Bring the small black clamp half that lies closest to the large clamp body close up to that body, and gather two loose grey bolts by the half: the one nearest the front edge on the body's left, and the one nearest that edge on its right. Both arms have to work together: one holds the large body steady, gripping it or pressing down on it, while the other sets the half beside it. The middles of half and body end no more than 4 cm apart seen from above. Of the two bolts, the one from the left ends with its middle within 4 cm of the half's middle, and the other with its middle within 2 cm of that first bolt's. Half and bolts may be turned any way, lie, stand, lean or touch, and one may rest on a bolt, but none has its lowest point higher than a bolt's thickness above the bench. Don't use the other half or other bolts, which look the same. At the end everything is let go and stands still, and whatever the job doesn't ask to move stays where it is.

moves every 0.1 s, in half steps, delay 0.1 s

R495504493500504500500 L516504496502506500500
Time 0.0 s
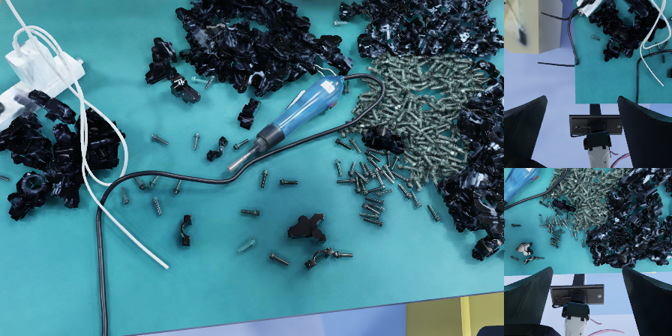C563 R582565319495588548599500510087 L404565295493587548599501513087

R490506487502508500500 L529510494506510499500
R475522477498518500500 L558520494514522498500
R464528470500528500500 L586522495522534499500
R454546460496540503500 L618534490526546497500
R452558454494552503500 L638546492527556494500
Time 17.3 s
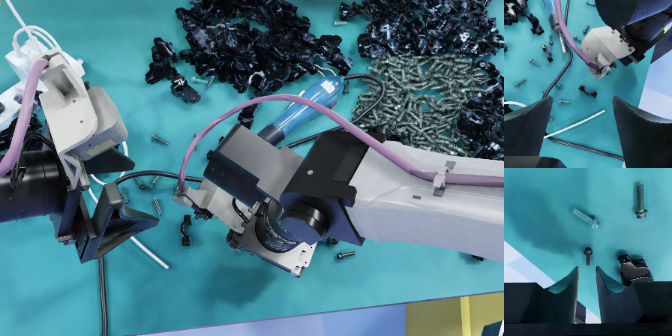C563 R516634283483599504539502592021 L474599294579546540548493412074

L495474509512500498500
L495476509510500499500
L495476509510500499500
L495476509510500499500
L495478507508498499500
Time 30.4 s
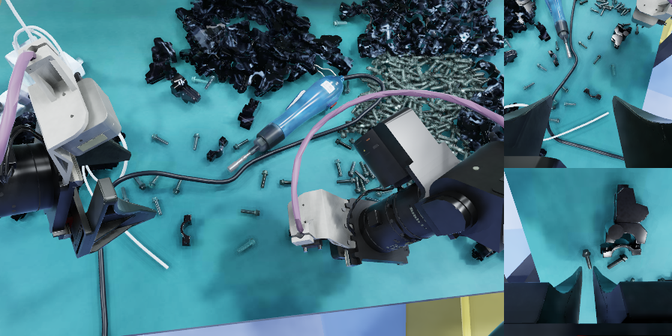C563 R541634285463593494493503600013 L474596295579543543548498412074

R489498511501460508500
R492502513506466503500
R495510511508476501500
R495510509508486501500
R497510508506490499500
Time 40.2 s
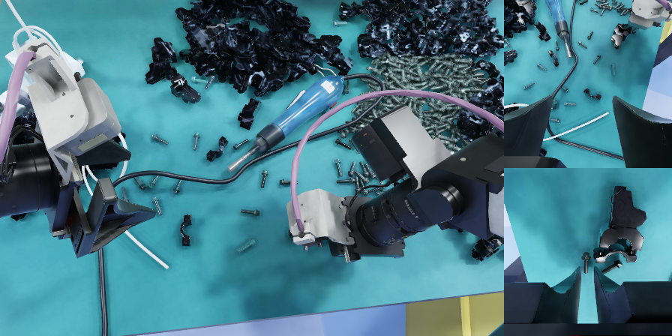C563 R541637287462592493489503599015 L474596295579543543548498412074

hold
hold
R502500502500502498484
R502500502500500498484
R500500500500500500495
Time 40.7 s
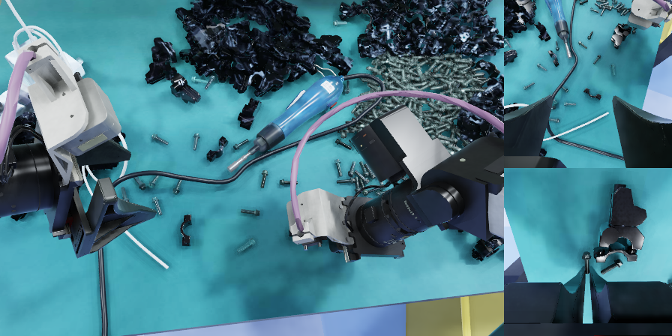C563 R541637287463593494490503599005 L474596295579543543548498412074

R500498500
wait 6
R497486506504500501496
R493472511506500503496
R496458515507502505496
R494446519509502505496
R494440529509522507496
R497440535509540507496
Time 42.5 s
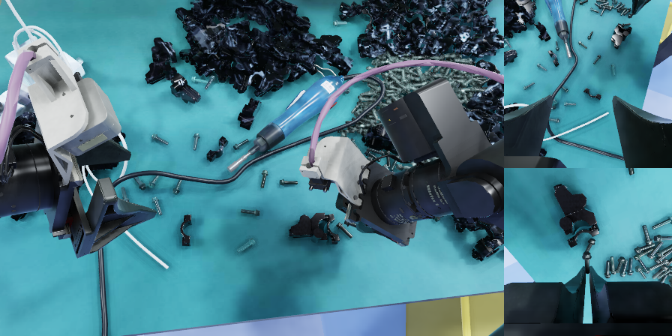C563 R544628295465592518546500589004 L474596295579543543548498412074

R520536514492566497496
R513536508494538499496
R509534509496522499496
R503528504498512498496
R498522500500504498496
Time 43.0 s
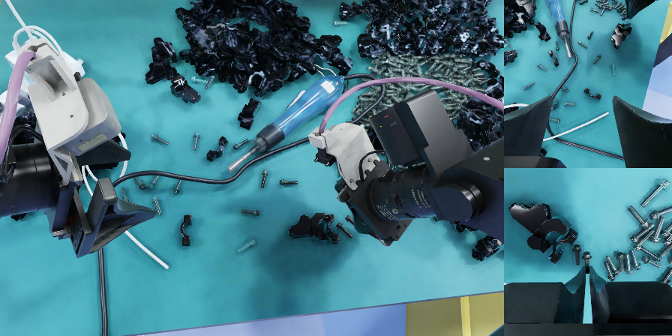C563 R545635297471593523567503574004 L474596295579543543548498412074

R500514500
R502508502
R502504502
R502504502
R502504502
R503504504
R501502504
R501502504
R501502504
R501502504
R501502504
hold
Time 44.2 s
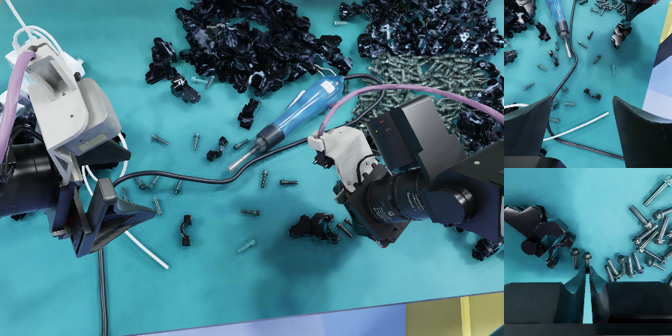C563 R545636297471593524568502573005 L474596295579543543548498412074

hold
hold
hold
R497488504504500501514
R493478511506500503506
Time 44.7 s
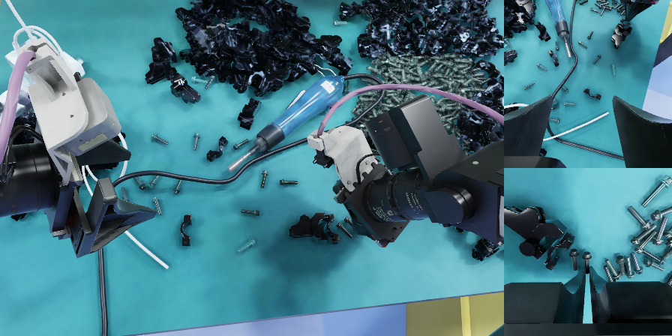C563 R545637297472593524568502573006 L474596295579543543548498412074

R495466511506500503500
R495456511506500503500
R492428515509502509500
R489404522510502515500
R490396517512502515500
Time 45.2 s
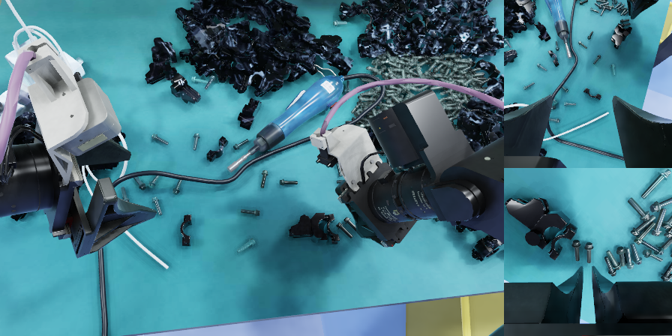C563 R546632296473593523568502573010 L474596295579543543548498412074

R493398511510500513500
R501410504508500511539
R504416501507500509539
R508414497509500509522
R511408494509500509500
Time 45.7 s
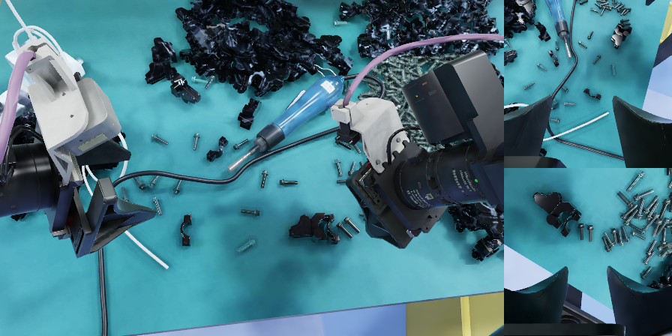C563 R547617294471593524569503572048 L474596295579543543548498412074

R506448501506498503500
R501492508501494496500
R501510506499494494500
R503506506
R501498504
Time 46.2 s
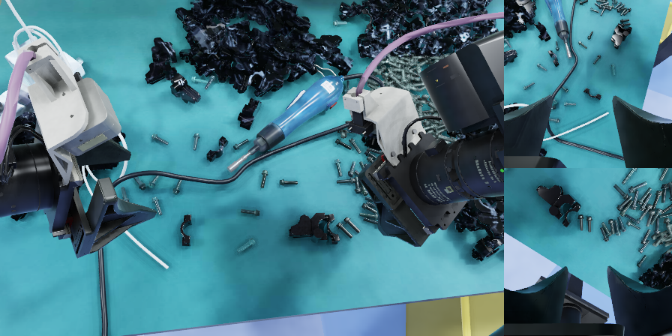C563 R549612294472593524570502572049 L474596295579543543548498412074

R500496502
R500496502
R502496502
R500496502
R500496502
R500496502
R500496502
R500496502
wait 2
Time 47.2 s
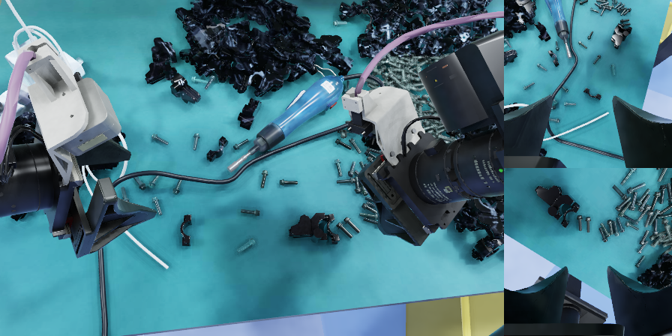C563 R549612294472593524569502572049 L474596295579543543548498412074

hold
hold
hold
hold
hold
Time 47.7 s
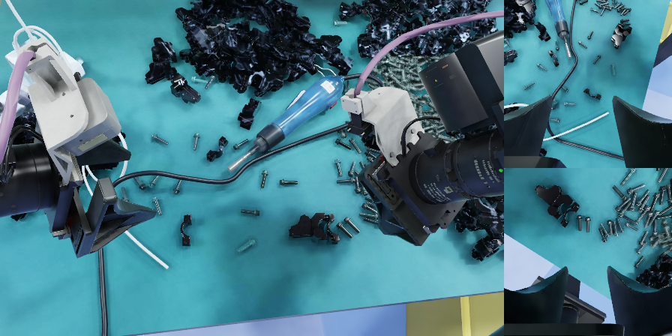C563 R549612294472593524568501573049 L474596295579543543548498412074

hold
hold
hold
hold
hold
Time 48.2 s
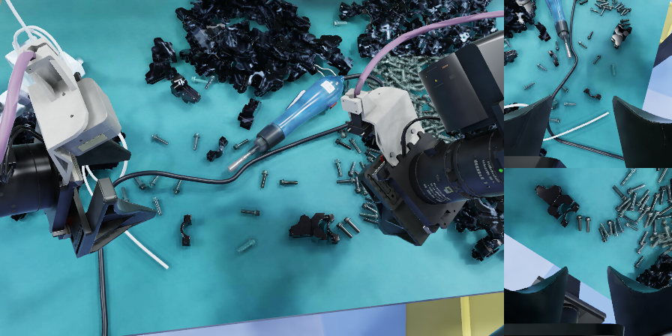C563 R549612294472593524568501573049 L474596295579543543548498412074

done
